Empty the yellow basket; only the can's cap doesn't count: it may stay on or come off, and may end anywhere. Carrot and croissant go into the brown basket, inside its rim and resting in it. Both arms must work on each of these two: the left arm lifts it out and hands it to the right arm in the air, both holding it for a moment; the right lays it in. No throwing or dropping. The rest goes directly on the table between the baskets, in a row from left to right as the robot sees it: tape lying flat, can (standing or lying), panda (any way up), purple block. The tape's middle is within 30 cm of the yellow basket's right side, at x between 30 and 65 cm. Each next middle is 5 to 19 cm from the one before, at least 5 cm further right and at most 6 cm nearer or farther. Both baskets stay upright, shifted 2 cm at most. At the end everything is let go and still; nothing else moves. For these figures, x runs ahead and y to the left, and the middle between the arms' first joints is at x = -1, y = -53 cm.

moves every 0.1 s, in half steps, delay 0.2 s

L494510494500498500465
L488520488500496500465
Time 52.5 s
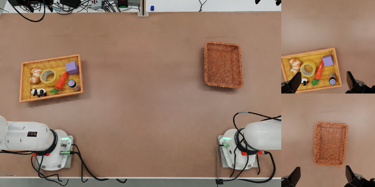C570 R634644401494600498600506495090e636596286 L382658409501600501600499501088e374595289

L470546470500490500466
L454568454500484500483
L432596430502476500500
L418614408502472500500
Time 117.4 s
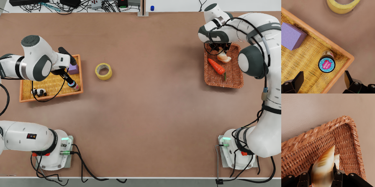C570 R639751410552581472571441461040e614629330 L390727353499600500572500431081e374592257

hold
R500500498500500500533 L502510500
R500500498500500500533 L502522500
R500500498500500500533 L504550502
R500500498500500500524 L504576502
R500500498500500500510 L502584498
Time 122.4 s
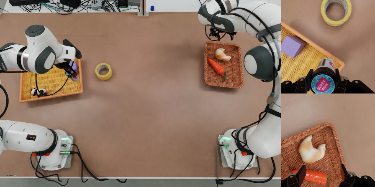C570 R632721415552581472571441461072e614622324 L401716356499600500572501431047e374592254

L496496498
L496496498
L496496498
L496496498
L496496498
L496496498
L498496498
L498498498
L498498496
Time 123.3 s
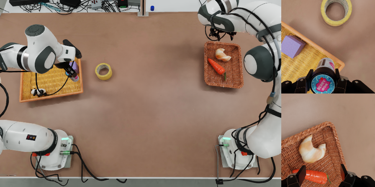C570 R631721415551581472571441461072e614622324 L400717356500600500572500431047e374592255

L498498496
L498498496
L498500496
L498502496
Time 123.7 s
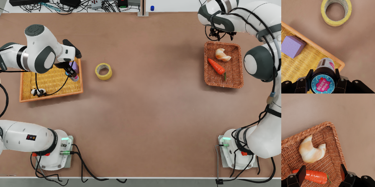C570 R631721415551581472571441461072e614622324 L400716356500600500572500431047e374592255

L498504496
L498504498
hold
L512500506
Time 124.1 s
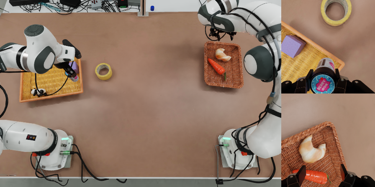C570 R631721415551581472571441461072e614622324 L400716356500600500572500431047e374593254

L524500510
L556498524
L588498538
L630498557
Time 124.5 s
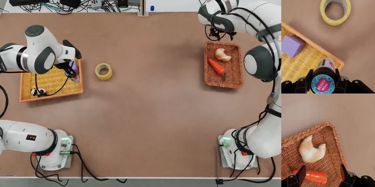C570 R631721415551581472571441461072e614622324 L401716355499600500572500430047e374592254

L662506571
L682514583
L692522589494496498490
L690526593494496500490
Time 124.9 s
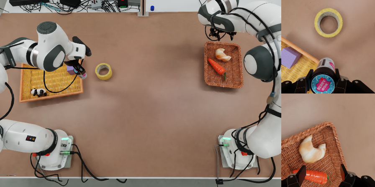C570 R631721415551581472571441461072e614622324 L416713360499600503571503430047e376592259

L687528597494498502490
L678548593494498502490
L672568589494498504490
L640602575494496504490
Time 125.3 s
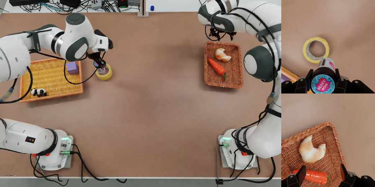C570 R631721415551581472571441461072e614622324 L443713369501600503571501430047e383593278

L612628561494496504490
L574642546494496502490
L550646538
L532626532
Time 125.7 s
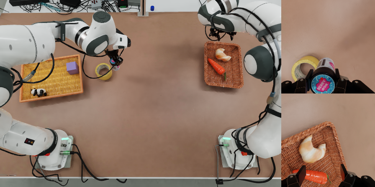C570 R631721415551581472571441461072e614622324 L462723377500600501571501429047e390600298

L522604526
L520578522
L520562520
L520548518
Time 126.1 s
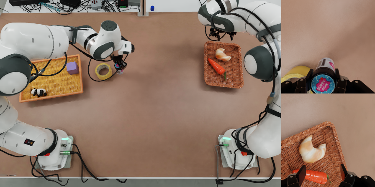C570 R631721415551581472571441461072e614622324 L464739379500600498571499430047e394607309

L518542518
L518536516
L518532516
L518530516
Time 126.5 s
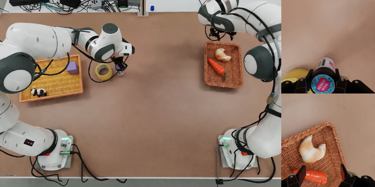C570 R631721415551581472571441461072e614622324 L464743379500600498571499430047e395609311

L518530516
L518530516
L518528512
L512522508
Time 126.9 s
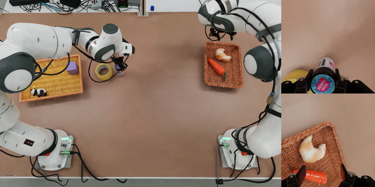C570 R631721415551581472571441461072e614622324 L465744380500600499571500430047e396609311

L506514506
L502502504
L498494502
L496490498
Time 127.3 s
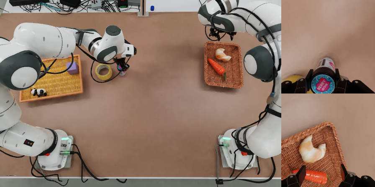C570 R631721415551581472571441461072e614622324 L467748381500600500572500431047e397612314

L496492496
L494492494
L494494494
L494494494
L494494494
L494494494
L494496492
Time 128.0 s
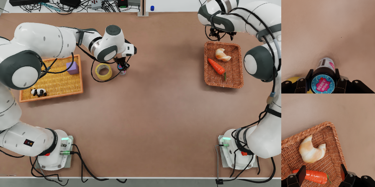C570 R631721415551581472571441461072e614622324 L467747382500600500572500431047e397612315

L494498492
L494500492
L496500494
hold
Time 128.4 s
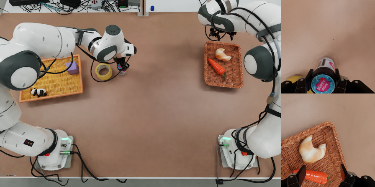C570 R631721415551581472571441461072e614622324 L467747382500600500572500430047e397612314

hold
hold
hold
L502500502500500500536
L502500502500500500536
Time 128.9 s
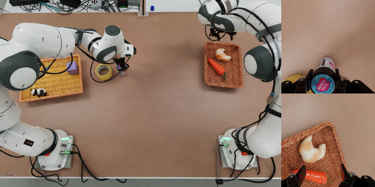C570 R631721415551581472571441461072e614622324 L466747381500600500572500430046e397611314

L502500502500500500536
L502500502500500500528
L502502500500500500515
hold
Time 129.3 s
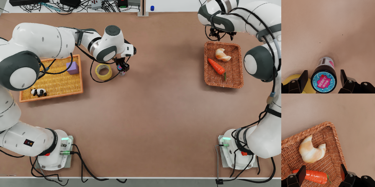C570 R631721415551581472571441461072e614622324 L466746381500600500572500430074e397611314

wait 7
L500490502
L500476502
L500438502
L498398502
L472374494498504500500
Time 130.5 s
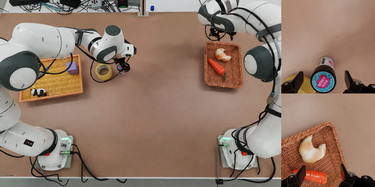C570 R631721415551581472571441461072e614622324 L467746381499600500572501430082e396611313

L448366482494506498500
L396404463488516496500
L352446447484522494500
L322484433482526492500
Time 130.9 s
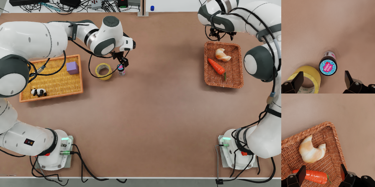C570 R631721415551581472571441461072e614622324 L464730381497600501570502429082e393605306

L308504425482528492500
L310506423484530490500
L316502425486530490500
L320498429486528488500
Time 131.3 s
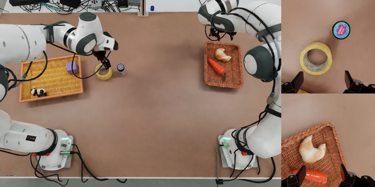C570 R631721415551581472571441461072e614622324 L438727374498600491560495421082e385598294

L322494429486528488500
L324494431486528486500
L328494431486528484500
L332494433488528484500
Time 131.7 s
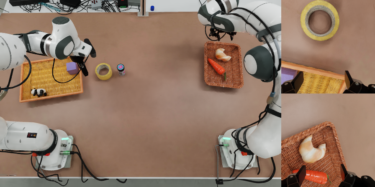C570 R631721415551581472571441461072e614622324 L409729365497598483548486413082e379594284

L334496433488528482500
L332496435488528484500
L328498437488530484500
L324498439488530486500
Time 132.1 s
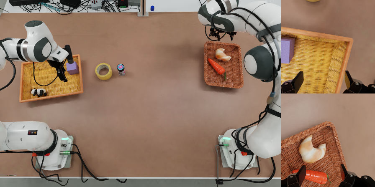C570 R631721415551581472571441461072e614622324 L382730356500597475534476409082e375592278

L326498441488530486500
L344498447490528486500
L362500453492526486500
L402502469494520488500
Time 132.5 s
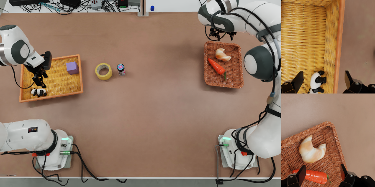C570 R631721415551581472571441461072e614622324 L354730346501594467520468408082e371592276

L430502482494516492500
L462502496496512494500
L480502504496508496500
L488502508498506496500
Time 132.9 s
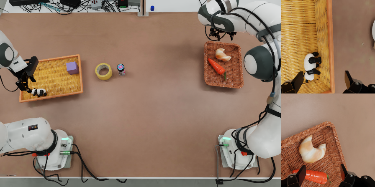C570 R631721415551581472571441461072e614622324 L339730340502593464512464407082e368592275

L490502508498506496500
L490500508498506496500
L490500508498506496500
L492500508
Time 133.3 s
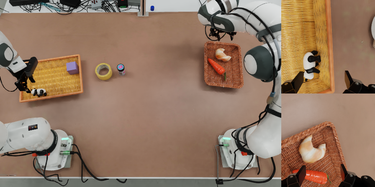C570 R631721415551581472571441461072e614622324 L338730340502593464510464407082e368592276

L492502506
L496502502
hold
hold
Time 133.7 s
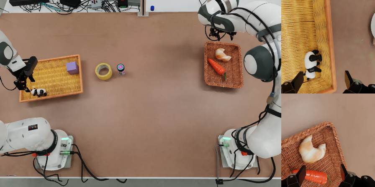C570 R631721415551581472571441461072e614622324 L337730341502593463508463407082e367593277

hold
hold
hold
hold
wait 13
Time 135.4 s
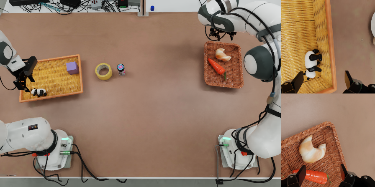C570 R631721415551581472571441461072e614622324 L337731341503593463507463408082e367593278

hold
L502502498
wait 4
L500512504502500500495
L500524508502502500495
L498556514502504500495
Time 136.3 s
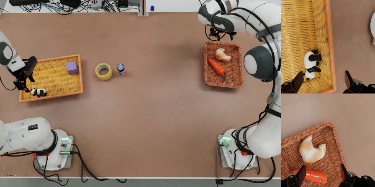C570 R631721415551581472571441461072e614622324 L337730340503593463508463408082e367593278

L496586520
L496606520
L494614518
L494604516
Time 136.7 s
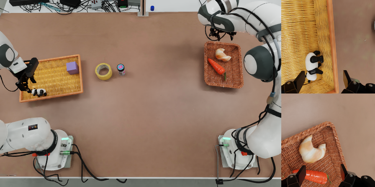C570 R631721415551581472571441461072e614622324 L337735341503593465507464407077e367593280

L494592514
L494576514
L494566516
L494552518
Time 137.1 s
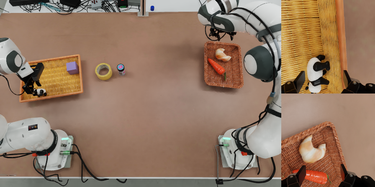C570 R631721415551581472571441461072e614622324 L337748341503593464506464407077e364596291

L494542518
L492532518
L492526518
L492522518
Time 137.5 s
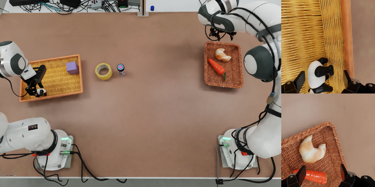C570 R631721415551581472571441461072e614622324 L337753341503593463506463407077e363598295

L494522518
L494522516
L494520514
L496516510
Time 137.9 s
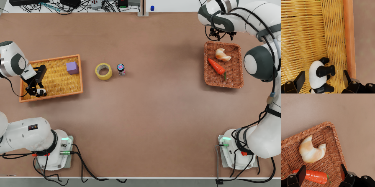C570 R631721415551581472571441461072e614622324 L337754341503593464506464407077e362598297

L498510506
L500502502
hold
L504494500
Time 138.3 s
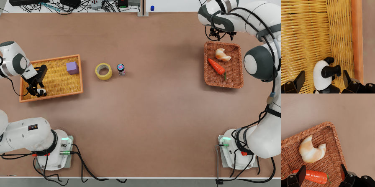C570 R631721415551581472571441461072e614622324 L336756343502593463506463407077e361600300

L504494498
L504494498
L504494498
L504494498
L504494498
L502494498
L502494498
L502494496
L502496494
L502498492
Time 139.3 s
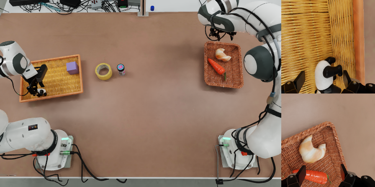C570 R631721415551581472571441461072e614622324 L336756344502593464506463407077e361600300

L502500494
L502500496
hold
hold
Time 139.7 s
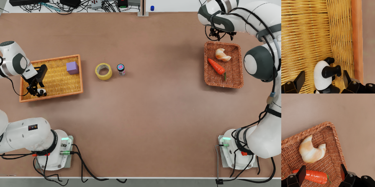C570 R631721415551581472571441461072e614622324 L337756343502593464506464407077e362599300

hold
L500500500498502500460
L500500500498502500460
L498500500498502500460
L498500500500502500460
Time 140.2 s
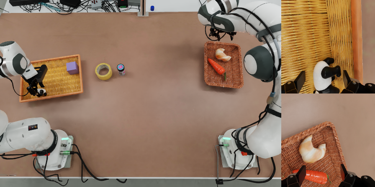C570 R631721415551581472571441461072e614622324 L337756343502593463506463407068e362599300

L496500500500502500460
L496500500500502500460
L496500500500502500460
hold
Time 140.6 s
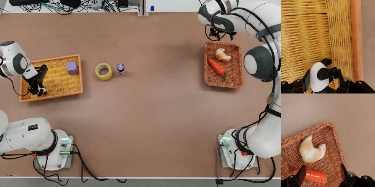C570 R631721415551581472571441461072e614622324 L337756343502593463506463407055e362599299

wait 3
L496488500
L496478500
L496444500
L498414498
L502374500
L506346504
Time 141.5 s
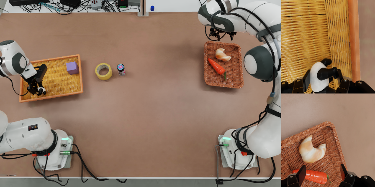C570 R631721415551581472571441461072e614622324 L337753343502593463505463407055e362598297

L530358510
L552382514
L560430514
L558468514
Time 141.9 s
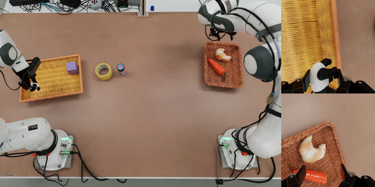C570 R631721415551581472571441461072e614622324 L338734343502593463505463407055e366594283

L542494510
L526506504498494498490
L516506502498492498490
L512506500498492498490
